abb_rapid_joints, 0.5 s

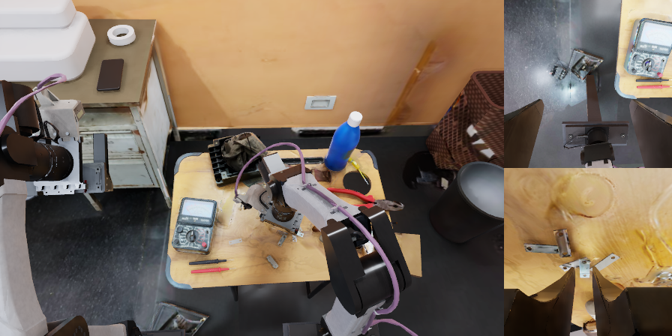R joints 20 102 62 -51 0 -43, 267 -160 22, 0 -1 -100, 89 -46 0, 17. L joints 10 87 111 -88 6 9, 278 266 304, 46 -3 -89, -1 -100 3, 87. Camera -7 -30 847, 49 -3 -87, -5 -100 1
T_ROB_R: MoveAbsJ [20.1,101.8,62.5,-50.8,0.4,-42.8], vmax, fine, tool0;
T_ROB_R: g_MoveTo 16.7;
T_ROB_L: MoveAbsJ [10.4,86.7,111.0,-87.8,6.1,8.8], vmax, fine, tool0;
T_ROB_L: g_MoveTo 87.0;

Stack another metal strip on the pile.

T_ROB_R: MoveAbsJ [19.9,102.5,61.6,-49.3,0.5,-43.0], vmax, fine, tool0;
T_ROB_R: g_MoveTo 16.5;
